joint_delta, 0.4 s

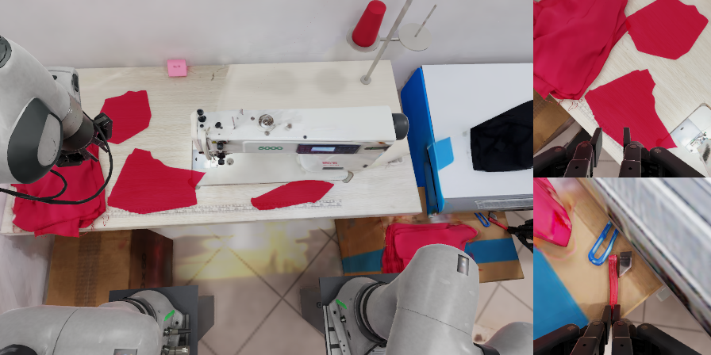R joints 64 -76 -135 -85 -34 125 -121, 190 -856 -101, 30 34 -89, 79 -61 4, 7. L joints -7 -32 13 -157 14 129 -49, 369 338 258, 7 8 -99, 71 -70 0, 26. Camera 79 2 926, 31 -5 -95, -6 -100 4

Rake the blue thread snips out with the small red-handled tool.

R496530513524505448516493 L500500500500500500500501
